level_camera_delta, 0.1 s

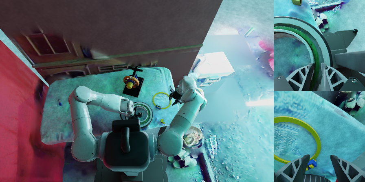R 291 1243 610, -30 94 -16, 48 0 -88, 42. L 3 1244 438, 33 94 -13, -17 -8 -98, 14. Camera 1320, 0 86 50, 100 0 0

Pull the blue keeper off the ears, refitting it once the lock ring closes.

R500500500500500500499 L500499501500500500509
